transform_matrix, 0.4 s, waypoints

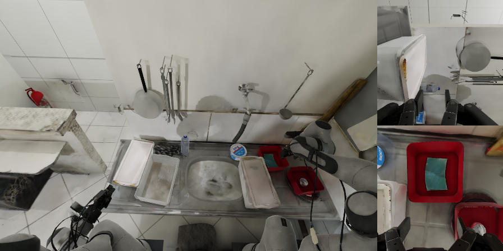R 507 -574 198, 7 1 -100, 7 -100 -1, 80. L 284 475 197, 92 -40 1, -1 0 100, 40. Camera -75 52 1162, 65 1 -76, 2 -100 1
right matrix: 0.995 0.070 0.067 0.507 0.069 -0.998 0.014 -0.574 0.068 -0.010 -0.998 0.198; gripper: 0.080
left matrix: 0.402 -0.014 0.916 0.284 0.916 0.001 -0.402 0.475 0.004 1.000 0.013 0.197; gripper: 0.040

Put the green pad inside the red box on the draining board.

right matrix: 0.993 0.076 0.090 0.509 0.076 -0.997 0.004 -0.575 0.090 0.003 -0.996 0.201
left matrix: 0.402 -0.014 0.916 0.284 0.916 0.003 -0.402 0.475 0.003 1.000 0.013 0.197
